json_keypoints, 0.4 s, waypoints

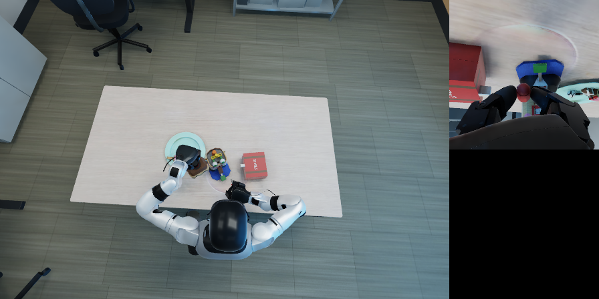R 215 -33 111, 65 25 -72, -36 93 0, 15, tips -9 71 129, -8 92 127, -47 41 57. L 285 160 265, -8 -8 -99, 90 -43 -4, 26, tips 3 66 123, 3 101 129, 45 46 56. Camera 65 16 1132, 32 1 -95, 8 -100 1
{"right": {"points": [137.2, -62.7, 197.6, 220.9, -49.5, 110.9, 208.2, -16.4, 110.9], "thumb": [-8.5, 70.9, 128.8], "index": [-8.3, 92.3, 127.1], "middle": [-47.3, 40.7, 57.2]}, "left": {"points": [295.0, 169.3, 384.6, 305.9, 150.0, 264.4, 264.3, 170.1, 266.3], "thumb": [3.1, 66.2, 122.8], "index": [2.7, 101.0, 128.7], "middle": [45.0, 46.1, 56.3]}}

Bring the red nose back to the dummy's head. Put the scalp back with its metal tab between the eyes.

{"right": {"points": [171.0, -26.3, 212.4, 250.4, 2.8, 126.7, 241.4, 20.6, 126.7], "index": [-8.3, 92.4, 127.1]}, "left": {"points": [355.4, 77.1, 376.3, 363.8, 72.4, 256.3, 347.0, 83.2, 256.3], "index": [2.7, 101.1, 128.7], "middle": [45.0, 46.1, 56.2]}}
